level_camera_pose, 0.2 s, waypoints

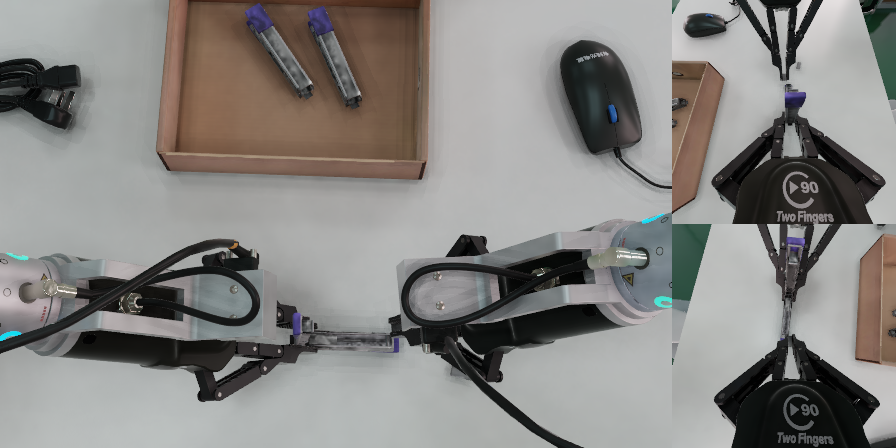R 50 803 114, -55 83 -3, -8 -1 100, 8. L -36 808 105, 67 74 0, 0 0 -100, 16. Camera 847, -1 97 25, 100 1 0
R512701279445583497492499600008 L491702276567574500500500400016

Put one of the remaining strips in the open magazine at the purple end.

R506702277438579500500500600003 L491702276567574500501500400000
